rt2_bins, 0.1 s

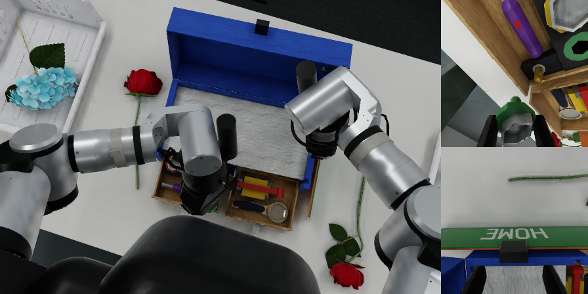R 435 -169 146, 2 -25 -97, -100 -8 0, 63. L 217 31 125, -38 -18 -91, 83 -49 -25, 39. Camera 168 -9 1071, 19 6 -98, 30 -95 0

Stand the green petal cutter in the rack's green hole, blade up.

0 128 128 128 128 128 128 75 141 131 130 132 108 107 255
